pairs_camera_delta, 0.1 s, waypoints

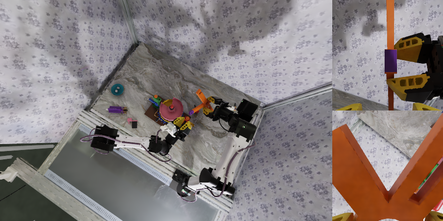R 216 -36 667, -58 -50 64, -28 86 42, 47. L 99 54 641, 62 -78 -3, 59 49 -64, 32. Camera 942, 0 -23 -97

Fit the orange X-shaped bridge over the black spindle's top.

R: position x=+1 y=+0 z=+4 rotation rx=-0.6 ry=+0.2 rz=-0.3 grip=-44 | L: position x=+2 y=+1 z=+0 rotation rx=+0.2 ry=-0.8 rz=+0.1 grip=-1
